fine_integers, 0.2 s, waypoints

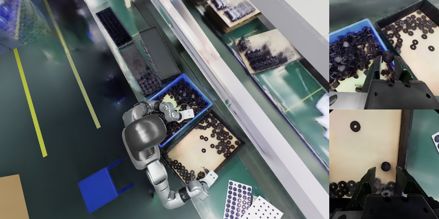R 212 -319 47, 39 13 -91, 28 -96 -1, 45. L 305 26 102, 68 -26 -68, -35 -94 0, 27. Camera 79 -69 984, 12 24 -96, 88 -47 0
21163,-31917,4697,-29742,-4245,-6403,4496,30545,2583,10248,27128,-4946,11738,2664

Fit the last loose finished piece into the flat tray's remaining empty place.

21135,-31941,4694,-29700,-4295,-6494,4642,30617,9888,10912,28143,-1545,12767,1190
